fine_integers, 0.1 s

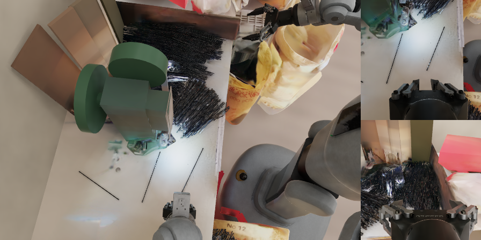R 423 -340 208, 80 21 -57, 26 -97 1, 102. L 335 306 124, 17 -28 -94, -90 -43 -3, 26. Camera 312 339 1023, 16 -29 -94, -87 -48 0
42265,-33997,20776,-26637,-3635,-13975,10180,33512,30556,12364,24954,-15878,4452,2616

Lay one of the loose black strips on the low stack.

42265,-33997,20775,-26637,-3635,-13975,10180,33411,26573,10703,24201,-16711,3702,2631
